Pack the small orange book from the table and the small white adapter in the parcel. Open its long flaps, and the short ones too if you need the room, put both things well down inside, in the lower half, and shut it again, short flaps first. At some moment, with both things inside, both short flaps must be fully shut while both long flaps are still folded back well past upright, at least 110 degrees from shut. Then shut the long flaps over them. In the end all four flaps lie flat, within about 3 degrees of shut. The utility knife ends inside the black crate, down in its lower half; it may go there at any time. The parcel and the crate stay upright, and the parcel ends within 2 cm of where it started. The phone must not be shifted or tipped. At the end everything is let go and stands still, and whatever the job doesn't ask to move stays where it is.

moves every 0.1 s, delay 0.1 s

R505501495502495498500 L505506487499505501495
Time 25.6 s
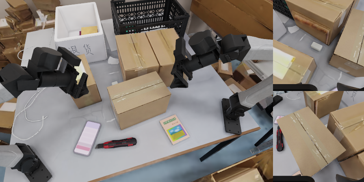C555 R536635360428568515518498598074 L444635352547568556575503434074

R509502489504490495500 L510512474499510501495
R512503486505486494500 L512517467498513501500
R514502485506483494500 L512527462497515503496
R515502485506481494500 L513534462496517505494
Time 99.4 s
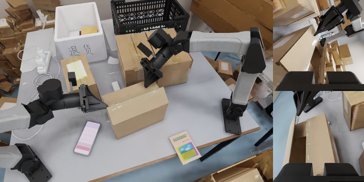C555 R509645359433559455471535589000 L472637331594518527526408470000

R500512504503500497500 L496507493498502502500
R500512504503501497500 L496507493498502502500
R500512504503500497500 L496506493
R500512504503501497500 L497504494
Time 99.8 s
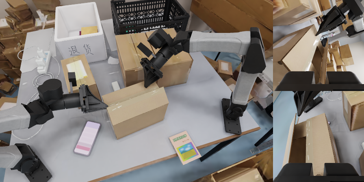C555 R509645359433559455471535589000 L471638331594520528528408471000

R500512504503501497500 L497505495
R500512504503501497500 L497507495
R500512504503501497500 L498507496
R500512504503500497500 L498507496
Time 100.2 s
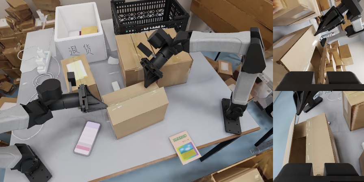C555 R509645359433559455471535589000 L471637331594519528527408471000

R500512504503500497500 L498507496
R500512504503501497500 L499506497
R500512504503501497500 L499503499
R500512504503501497500
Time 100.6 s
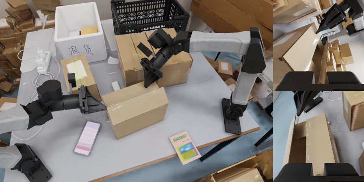C555 R509645359433559455471535589000 L471638330594520526527408471000

R500512504503501497500
R500512504503501497500 L499504508
R500512504503501497500 L498506516
R500512504503501497500 L504509521
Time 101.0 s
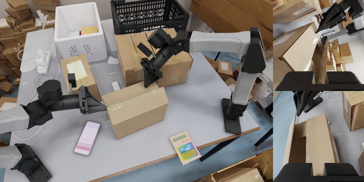C555 R509645359433559455471535589000 L470639330595520526527408471000

R500512504503501497500 L512510523
R500512504503501497500 L516504518
R500512504503501497500 L517496516503500498500
R500512504503501497500 L514488512504500497500
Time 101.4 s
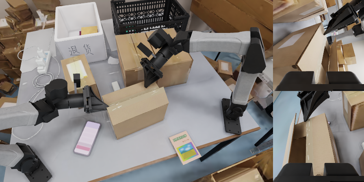C555 R509645359433559455471535589000 L472645334594523525529408474000

R500512504503501497500 L510488511504499498500
R500512504503501497500 L508489509503499498500
R500512504503501497500 L507490509503499498500
R500512504503501497500 L508489506503499498500
R500512504503501497500 L510489502503499498500
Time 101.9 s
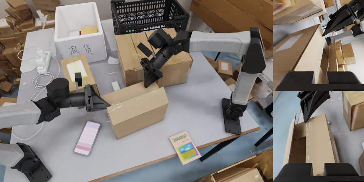C555 R509645359433559455471535589000 L474644335594522525528408473000

R500512504503501497500 L512489495502498498500
R500512504503501497500 L514489492502498498500
R500512504503501497500 L517482493502497498500
R500512504503501497500 L520476496501496498500
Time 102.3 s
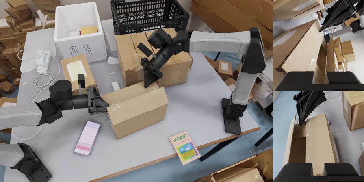C555 R509645359433559455471535589000 L477644330595522522528408471000

R500512504503501497500 L524467496501495497500
R500512504503501497500 L527460495502495496500
R500512504503501497500 L524463488502495495500
R500512504503501497500 L520467484501495495500
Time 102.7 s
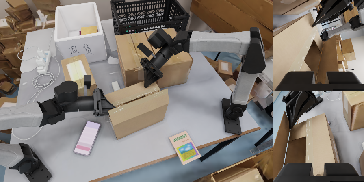C555 R509645359433559455471535589000 L485639325595523521529409471000

R500512504503501497500 L516477481500494496500
R500512504503501497500 L515482480500494496500
R500512504503501497500 L514487481500494496500
R500512504503501497500 L512493483499495496500
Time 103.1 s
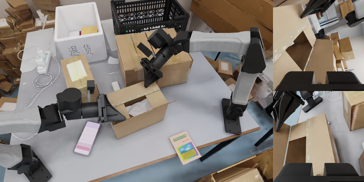C555 R509645359433559455471535589000 L490636316595523522529409470000

R500512504503501497500 L508494493499495497500
R500512504503501497500 L503498501499495498500
R500512504503501497500 L489501516499495499500
R500512504503501497500 L478503526499496500500
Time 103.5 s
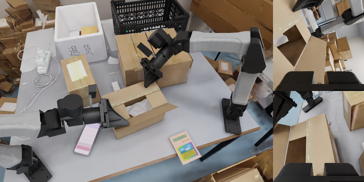C555 R509645359433559455471535589000 L493634312595520523526409469000

R500512504503501497500 L476504524499497500500
R500512504503501497500 L475507524
R500512504503501497500 L477512521
R500512504503501497500 L479513521
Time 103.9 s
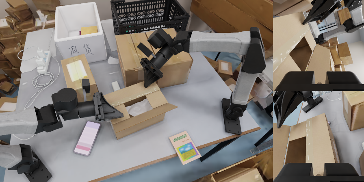C555 R509645359433559455471535589000 L486635321594520528528408472000

R500512504503501497500 L487515510500503500500
R500512504503501497500 L494520500500504500500
R500512504503501497500 L497520497500503502500
R500512504503501497500 L497525499498501503500
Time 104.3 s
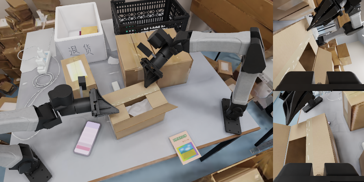C555 R509645359433559455471535589000 L483637325595517527525408470000

R500512504503501497500 L498522501
R500512504503501497500 L498523502
R500512504503501497500 L497520502498500503500
R500512504503501497500 L497518502499500503500
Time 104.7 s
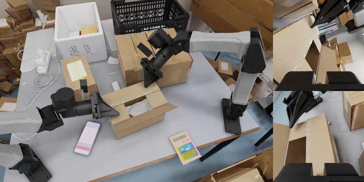C555 R509645359433559455471535589000 L483642325595518526525408470000

R500512504503501497500 L498516502
R500512504503501497500 L498519502
R500512504503501497500 L497521502
R500512504503501497500 L497519502
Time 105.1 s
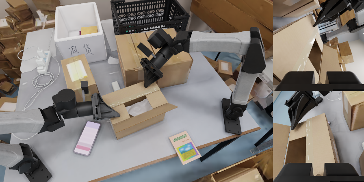C555 R509645359433559455471535589000 L483644325595518525525408470000

R500512504503501497500 L497515502
R500512504503501497500 L497513502
R500512504503501497500 L497514502498499502500
R500512504503501497500 L497513502498499502500
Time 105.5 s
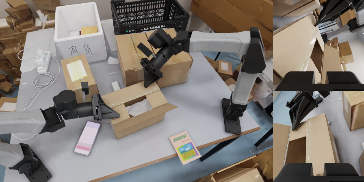C555 R509645359433559455471535589000 L483645325595517525525408469000

R500512504503501497500 L497513502498499503500
R500512504503501497500 L497513502498499504500
R500512504503501497500 L497513502498499503500
R500512504503501497500 L497512502498499503500
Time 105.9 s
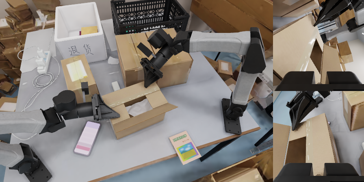C555 R509645359433559455471535589000 L483645325596516525524408469000

R500512504503501497500 L497512501498499503500
R500512504503501497500 L497512501498499503500
R500512504503501497500 L497512501498498504500
R500512504503501497500 L497512501498498504500
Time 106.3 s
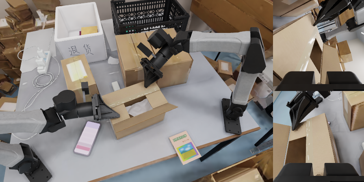C555 R509645359433559455471535589000 L483645324596516524523408469000

R500512504503501497500 L497511501498498503500
R500512504503501497500 L497512501498498504500
R500512504503501497500 L497512501498498504500
R500512504503501497500 L497511501498498503500
R500512504503501497500 L497511501498498503500
R500503504503501497500 L497512501498498504500
R500495504503501497500 L497512501498498504500
R499485504503501498500 L497511501498498503500
R499477505503501499500 L497511501498498503500
R499469505 L497512501498498504500
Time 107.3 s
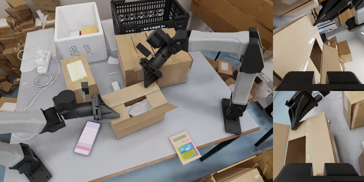C555 R509645359436562455472535589000 L483645324596516524523408469000

R497461505503500504500 L497512501498498504500
R492460498510499507500 L497511501498498503500
R486460491518499510500 L497511501498498504500
R484459484524498511500 L497512501498498504500
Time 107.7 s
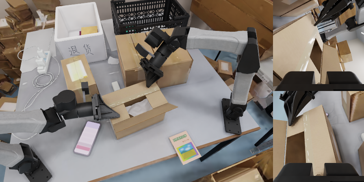C555 R511646358442570459476534591000 L483645324596516524523408469000

R485458483526498511500 L497511501498498503500
R487457484527499511500 L497511501498498503500
R488455486526499511500 L497512501498498504500
R490455487526499511500 L497511501498498504500
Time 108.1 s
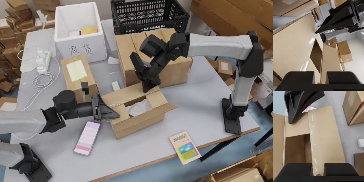C555 R508646351445579475472510595000 L483645324596516524523408469000

R489454488525499512500 L497511501498498503500
R488455493525500513500 L497511501498498503500
R488457496525501513500 L497511501498498504500
R489460498525501512500 L497511501498498504500
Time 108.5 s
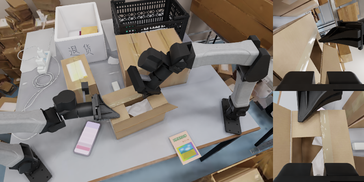C555 R507646343446584494466485593000 L483645324596516524523408469000

R489462497525501512500 L497511501498498503500
R488465497524500511500 L498511501498498503500
R487467497524500511500 L497512501498498504500
R485472497520500511500 L497511501498498504500
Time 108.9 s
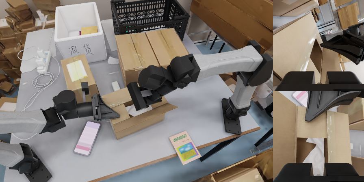C555 R507646340446582516463460584000 L483645324596516524523408469000

R484476498517500511500 L497511501498498503500
R483487500510501510500 L497511501498498503500
R483499502505501509500 L497512501498498504500
R485507504501501507500 L497511501498498504500
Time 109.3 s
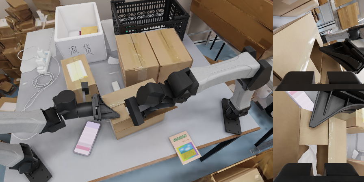C555 R502649338441575532465441573000 L483645324596516524523408469000

R486507505499500505500 L497511501498498503500
R488496503497499506500 L497511501498498503500
R487491503496499507500 L497511501498498504500
R487490505495499507500 L497511501498498504500
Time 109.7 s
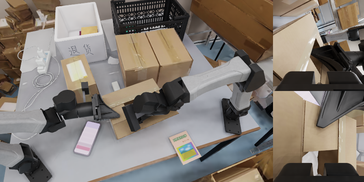C555 R501656339442574534465439571000 L483645324596516524523408469000

R489493505495499506500 L497511501498498503500
R490495505494499505500 L498511501498498503500
R491493502494498504500 L497511501498498504500
R492491500494498504500 L497511501498498504500
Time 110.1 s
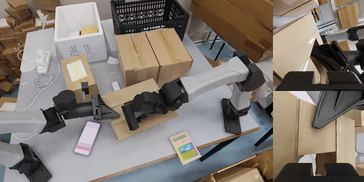C555 R499657341440572536467438571000 L483645324596516524523408469000

R491491501494498504500 L497511501498498503500
R490492503493498504500 L498511501499498503500
R490491503493499504500 L497511501498498504500
R489492505493499504500 L497511501498498504500
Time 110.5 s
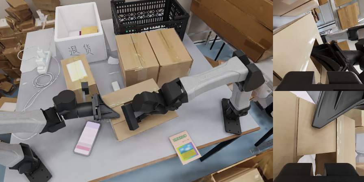C555 R499657341440572535466438570000 L483645324596516524523408469000

R488493507494499504500 L497511501498498503500
R488493508494499504500 L498511501499498503500
R489493506494499503500 L497511501498498504500
R491492504494499503500 L497511501498498504500
